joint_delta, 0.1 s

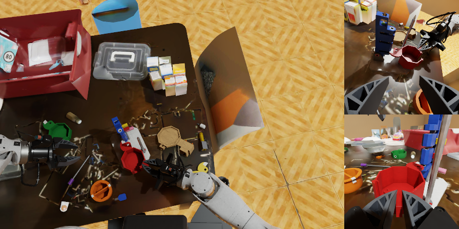R joints -93 -54 45 -105 17 3 20, 305 82 78, 36 89 -27, 93 -38 -1, 8. L joints -73 -18 113 -91 -79 -9 -64, 322 332 203, 16 -78 -61, -86 -41 29, 57. Camera 69 -40 1194, 38 2 -92, 1 -100 -1

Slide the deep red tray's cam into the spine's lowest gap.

R503497499504501500503492 L500500500500500500500499
